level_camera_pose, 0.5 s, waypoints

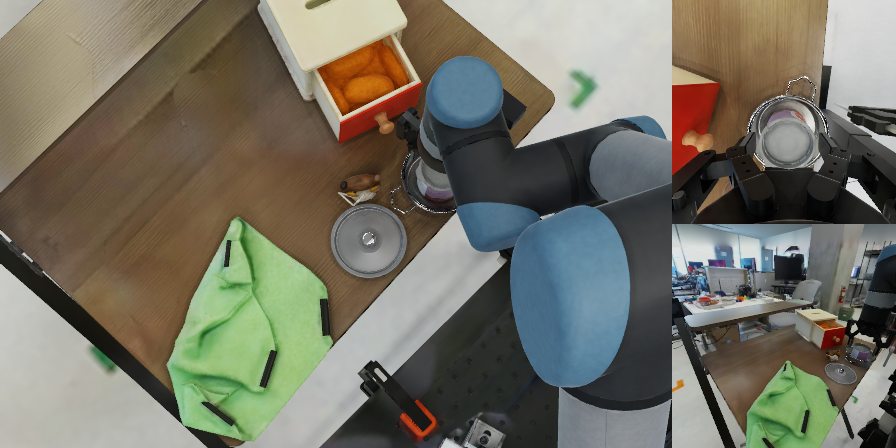R 135 1385 416, 0 100 1, 75 0 -66, 69. Camera 1438, 0 97 24, 100 0 0
R534846354500600501575500434069

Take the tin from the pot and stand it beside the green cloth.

R534847354500600501575500434069
